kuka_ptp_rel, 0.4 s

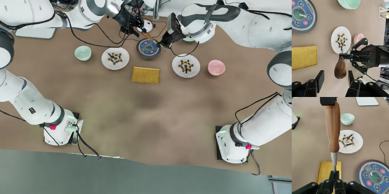R joints 38 9 2 -121 64 142 -99, 450 -35 272, -2 71 -71, 100 2 -1, 6. L joints -41 -2 4 -122 -52 136 -4, 444 68 362, -1 -69 -73, 3 -73 69, 49. Camera -230 -12 1044, 40 3 -92, 9 -100 1

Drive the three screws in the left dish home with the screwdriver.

R: GRIP(0.1)
L: PTP_REL {A1 0.07, A2 1.22, A3 -0.57, A4 0.52, A5 -0.72, A6 0.59, A7 0.07}
L: GRIP(48.7)
